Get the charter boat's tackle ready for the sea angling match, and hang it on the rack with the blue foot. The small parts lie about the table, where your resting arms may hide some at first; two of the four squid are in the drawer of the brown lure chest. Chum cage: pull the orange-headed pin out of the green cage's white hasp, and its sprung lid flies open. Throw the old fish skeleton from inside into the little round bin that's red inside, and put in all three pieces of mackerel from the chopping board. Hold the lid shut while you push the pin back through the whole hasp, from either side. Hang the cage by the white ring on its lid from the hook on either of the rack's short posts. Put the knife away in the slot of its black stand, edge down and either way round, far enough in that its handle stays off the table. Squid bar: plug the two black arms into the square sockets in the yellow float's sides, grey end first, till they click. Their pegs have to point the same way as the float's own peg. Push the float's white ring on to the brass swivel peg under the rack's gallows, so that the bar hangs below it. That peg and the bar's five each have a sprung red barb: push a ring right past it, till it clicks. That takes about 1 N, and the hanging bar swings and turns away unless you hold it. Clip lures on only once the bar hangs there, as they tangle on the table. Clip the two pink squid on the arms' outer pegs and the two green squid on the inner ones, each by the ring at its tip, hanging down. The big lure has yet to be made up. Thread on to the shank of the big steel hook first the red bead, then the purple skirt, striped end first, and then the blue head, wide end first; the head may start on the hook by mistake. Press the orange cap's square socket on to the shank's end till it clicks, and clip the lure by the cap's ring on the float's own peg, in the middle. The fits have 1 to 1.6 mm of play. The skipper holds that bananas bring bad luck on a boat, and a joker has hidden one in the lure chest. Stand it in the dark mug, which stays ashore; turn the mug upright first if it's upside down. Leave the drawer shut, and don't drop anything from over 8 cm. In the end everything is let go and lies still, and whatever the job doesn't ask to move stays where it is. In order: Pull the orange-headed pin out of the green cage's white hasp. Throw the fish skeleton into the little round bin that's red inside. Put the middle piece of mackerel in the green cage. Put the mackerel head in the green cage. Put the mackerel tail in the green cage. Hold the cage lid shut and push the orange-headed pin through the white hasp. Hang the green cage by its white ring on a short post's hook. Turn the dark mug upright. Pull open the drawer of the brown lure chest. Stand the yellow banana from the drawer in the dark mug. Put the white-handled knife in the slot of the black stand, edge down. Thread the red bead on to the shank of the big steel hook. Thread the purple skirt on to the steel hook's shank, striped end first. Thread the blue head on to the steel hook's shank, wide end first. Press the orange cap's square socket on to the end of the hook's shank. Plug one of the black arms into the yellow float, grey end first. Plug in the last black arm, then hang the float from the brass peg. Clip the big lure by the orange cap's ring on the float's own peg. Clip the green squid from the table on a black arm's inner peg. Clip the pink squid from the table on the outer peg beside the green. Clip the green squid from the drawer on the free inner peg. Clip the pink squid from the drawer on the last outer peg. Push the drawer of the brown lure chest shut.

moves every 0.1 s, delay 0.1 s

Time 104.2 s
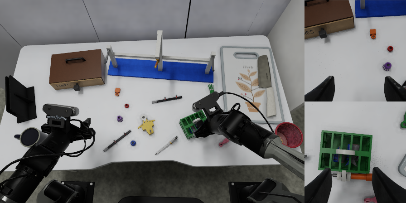C566 R537679307485592537589497545047 L431659307509571570599501486060

R496501504498506501500 L481484506508498497500
R497498504 L491486505507500498500
R498498504 L498487505507501499500
R498498504 L500488505506500500500
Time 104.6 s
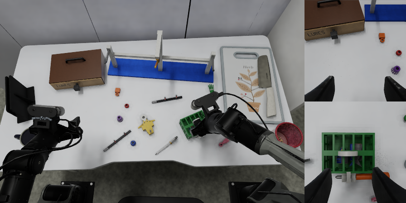C566 R537680307485592535591499541047 L427658307509570571599499488060

R498499504 L500488505506500500500
R498498504 L500489505506500499500
R498498504 L500489504506500500500
R498498504 L500489504506500500500
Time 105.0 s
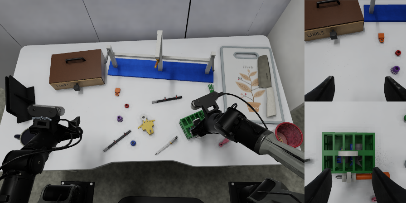C566 R537680307486592535591499541047 L427658307510570571599499487060

R499498504 L499489505505499500500
R499498504 L500489505505499500500
R499499504 L500489504506500500500
R499499504 L500488504506500500500
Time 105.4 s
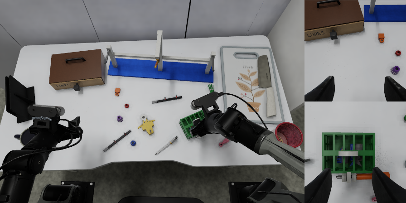C566 R537680307485592535591499541047 L427658307509570571599499488060

R499498504 L499489504506500500500
R499498504 L500489505505500500500
R499498504 L500489505505500500500
R499498504 L500489504506500499500
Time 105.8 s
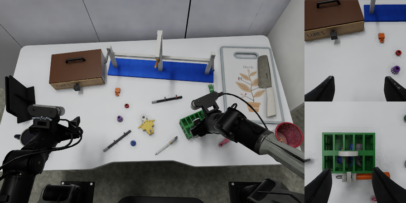C566 R537680307485592535591499541047 L427658307509570571599499488060

R499498504 L499488504506500500500
R499499503 L500489504506500500500
R499500503 L500489505505499500500
R500500502 L500489505505499500500
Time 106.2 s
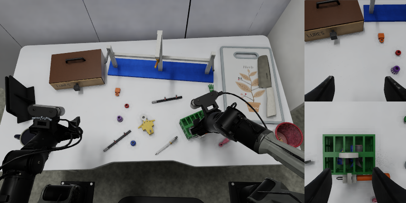C566 R536679308485592536591499540047 L427658307510570571599499487060

L500489504506499500500
L499488504506500500500
L500489504506500500500
L500489505506500500500
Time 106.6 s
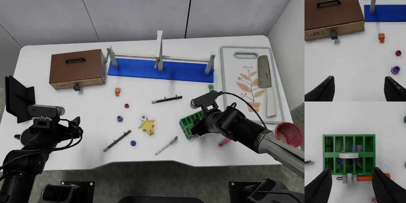C566 R536679308486592535592499540047 L427658307509570571599500488060

L500489505505500499500
L500489505505500499500
R498506503 L500489504506500500500
R496513505 L500488504506500500500
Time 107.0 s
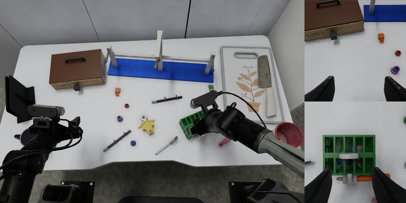C566 R536680308486593535592498540047 L427658307510569571599499487060

R493520508499500500500 L499489504506499500500
R490525510 L499489504505500500500
R491524509 L499489504505500500500
R494520508 L499489504505500500500
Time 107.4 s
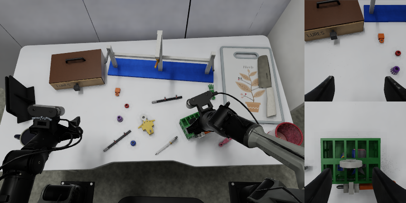C566 R533687311487593534591498540047 L427658307510569571599499487060

R496516506 L500489504505500500500
R498514505 L500489504506499500500
R500509503 L500489504506499499500
R501505501 L499489504505499500500
